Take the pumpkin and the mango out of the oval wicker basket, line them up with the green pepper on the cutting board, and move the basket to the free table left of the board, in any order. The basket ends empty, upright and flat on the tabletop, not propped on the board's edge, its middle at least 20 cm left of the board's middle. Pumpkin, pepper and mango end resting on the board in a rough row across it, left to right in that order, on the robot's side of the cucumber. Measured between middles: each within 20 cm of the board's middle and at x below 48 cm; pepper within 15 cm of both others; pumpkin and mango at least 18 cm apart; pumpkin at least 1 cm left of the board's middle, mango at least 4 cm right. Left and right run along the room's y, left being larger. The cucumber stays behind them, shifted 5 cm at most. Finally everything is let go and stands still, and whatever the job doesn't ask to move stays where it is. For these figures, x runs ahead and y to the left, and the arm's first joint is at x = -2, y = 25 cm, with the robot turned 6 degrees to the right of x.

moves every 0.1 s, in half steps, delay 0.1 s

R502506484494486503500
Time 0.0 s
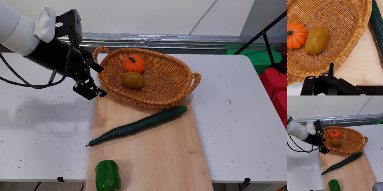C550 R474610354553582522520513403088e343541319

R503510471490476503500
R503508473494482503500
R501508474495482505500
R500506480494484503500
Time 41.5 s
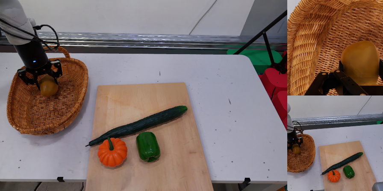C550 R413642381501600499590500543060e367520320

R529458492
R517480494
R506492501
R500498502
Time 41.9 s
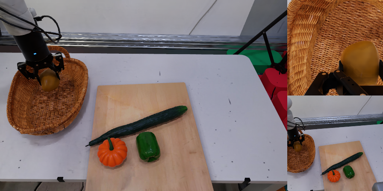C550 R417635380501600500591499542060e370517318

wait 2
R521488491
R540478481
R557478473
R563484472
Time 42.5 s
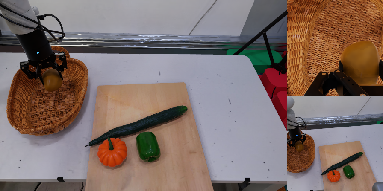C550 R422632377501600500590499543060e373515317

R565488470
R565492468
R563494468
R565494468
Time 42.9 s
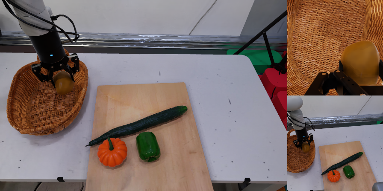C550 R434630372501600500590499543060e379511316

R565494468
R565496468
R565496468
R565496468
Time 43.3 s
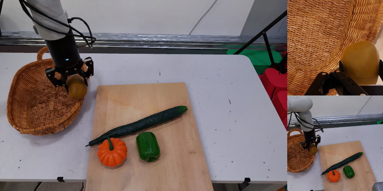C550 R448629365501600500590499543060e389507315

R565496468
R563498468
R565498468
R565500468
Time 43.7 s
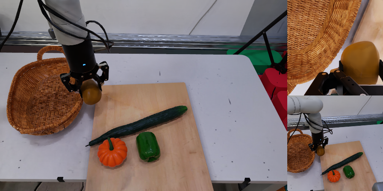C550 R461628359501600500590499543060e399504313

R565500468
R565498468
R567498470
R567500470
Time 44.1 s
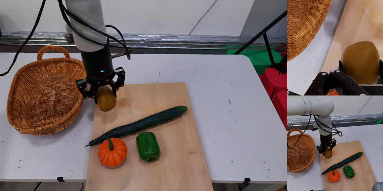C550 R474627352501600500590499543060e410502312

R565502468
R565502468
R567502468
R567502468
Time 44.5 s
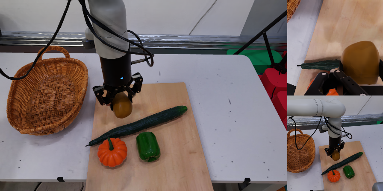C550 R487627346501600500590499543059e420501310

R565502468
R565502470
R567504468
R567504468
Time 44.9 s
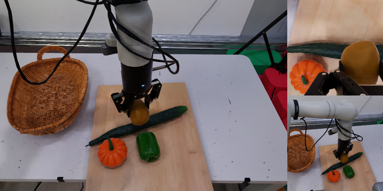C550 R500627340501600500590499543059e431502307

R565506468
R565506468
R564506466
R566506466
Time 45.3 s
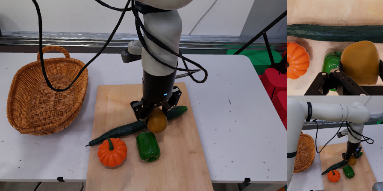C550 R513628334501600500590499543059e443504304

R565512468
R563518468
R557532471
R549542474
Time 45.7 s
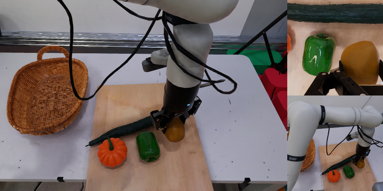C550 R525630328501600500590499543059e453507302

R530532482
R517532488
R513536494
R509540493
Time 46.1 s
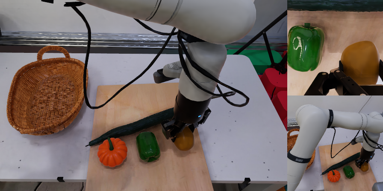C550 R531637325501600500590499543059e460510301

R505532493
R501526496
R500522498
R500518500
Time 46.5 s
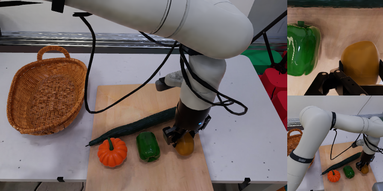C550 R532642324501600500591499543059e462512302

R500516500
R500514498
R500514498
R500514498
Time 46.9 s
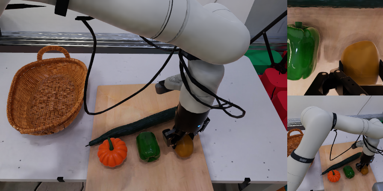C550 R532645324501600500591499543059e463513303

R500512498
R500508498
hold
hold
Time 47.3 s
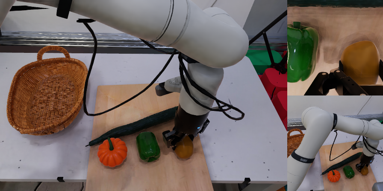C550 R532647324501600500591499543059e464513303

hold
R498502500500500502519
R498502500500500500519
R500502500500500500516
hold
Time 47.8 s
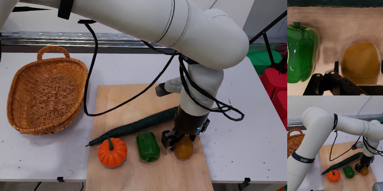C550 R532647324501600500591499542075e464513303

R502476500
R500454500
R504424501
R504406501
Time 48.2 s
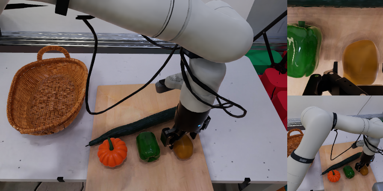C550 R532642324500600500591500542077e463512302

R506400501
R506402501
R506422501
R504442501
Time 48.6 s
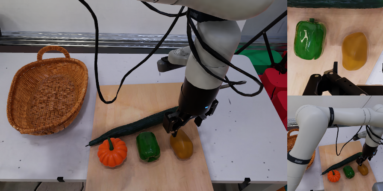C550 R532624324500600500591500542077e459508299

R502470500
R502488500
R502496498
R502496498
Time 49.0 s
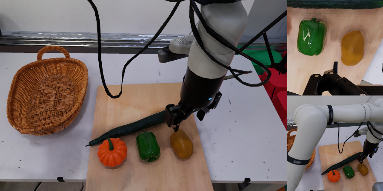C550 R532619324500600500590500543077e458507298

R502496498
R502496500
hold
hold
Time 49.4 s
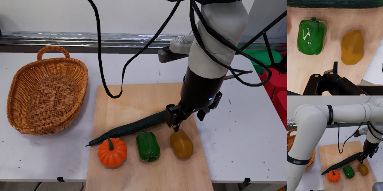C550 R532618324500600500591499543077e458507298

hold
hold
hold
hold
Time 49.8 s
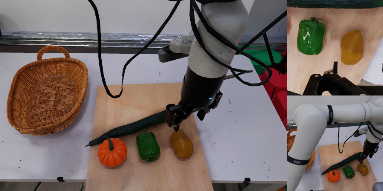C550 R532618324501600500591499543077e458507298

hold
hold
hold
hold
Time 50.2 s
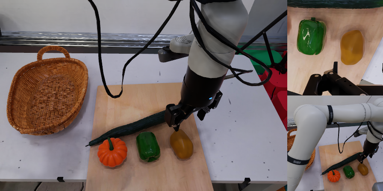C550 R532618324501600500591499543077e458507298

done
